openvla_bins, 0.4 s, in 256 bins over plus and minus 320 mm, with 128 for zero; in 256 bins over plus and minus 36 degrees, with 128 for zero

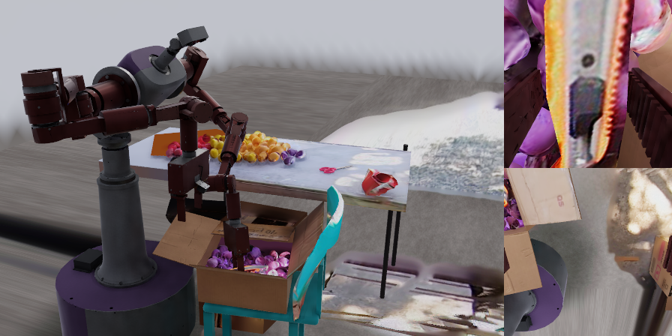R -173 118 1475, -2 95 32, -35 29 -89, 92. L -44 342 1748, 8 99 7, 29 4 -96, 46. Camera 738, 0 -94 -34

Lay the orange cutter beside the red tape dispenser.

128 128 128 128 128 128 255 128 123 127 128 128 128 3
